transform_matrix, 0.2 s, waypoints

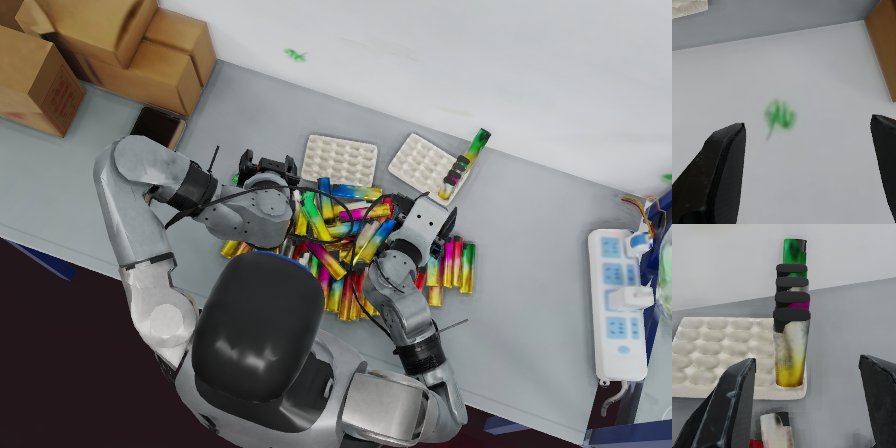R 329 -129 95, 91 -21 -36, -23 -97 -1, 42. L 298 130 146, 70 31 -64, -17 95 27, 49. Camera -75 -104 1261, 27 9 -96, 33 -94 0
right matrix: 0.348 -0.232 0.908 0.329 -0.094 -0.973 -0.213 -0.129 0.933 -0.011 -0.360 0.095; gripper: 0.042
left matrix: -0.693 -0.169 0.701 0.298 0.078 0.949 0.306 0.130 -0.717 0.266 -0.644 0.146; gripper: 0.049

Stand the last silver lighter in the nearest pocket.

right matrix: 0.346 -0.233 0.909 0.314 -0.093 -0.972 -0.214 -0.137 0.934 -0.011 -0.358 0.123; gripper: 0.041
left matrix: -0.692 -0.169 0.702 0.298 0.078 0.949 0.305 0.130 -0.718 0.266 -0.643 0.146; gripper: 0.050
